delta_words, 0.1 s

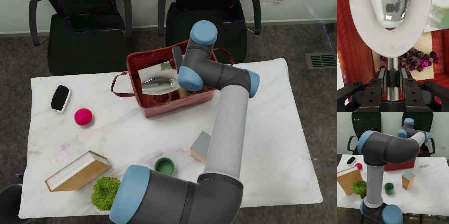R 101 910 423, -2 100 1, -19 -1 98, 18. Camera 1104, 1 96 28, 100 -1 0

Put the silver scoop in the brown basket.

R left 13 down 52 away 9 tipnear 1 ccw 7 tipright 1 close 18
